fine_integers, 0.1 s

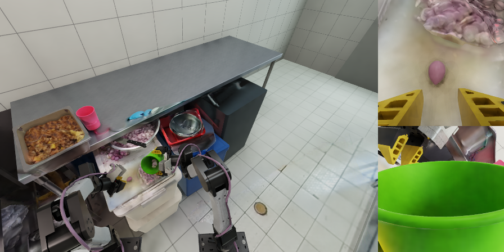R 346 83 141, 5 100 -5, 57 1 82, 90. L 281 252 69, 51 -45 -73, -67 -74 -1, 31. Camera -127 -69 877, 70 -4 -71, -5 -100 1
34585,8310,14059,-6523,-19297,-18662,8979,28106,25233,6907,25269,-9754,9989,3129

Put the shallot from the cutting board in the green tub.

34585,8310,14062,-6515,-19301,-18669,4885,28335,25077,6818,24495,-10187,9973,3210
